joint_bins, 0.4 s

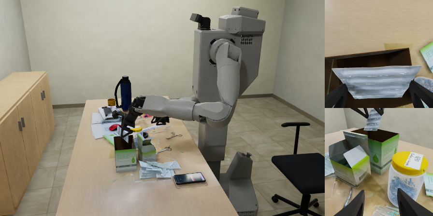R joints 22 -16 25 112 -1 -5 16, 407 34 156, 70 69 -17, 70 -72 0, 42. L joints 24 54 -37 -102 104 45 -43, 614 267 211, 48 -20 -86, -5 -98 21, 79. Camera 574 1788 904, -12 -93 -34, -99 12 0

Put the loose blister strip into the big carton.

128 128 128 128 128 128 128 119 143 122 99 148 134 124 122 211
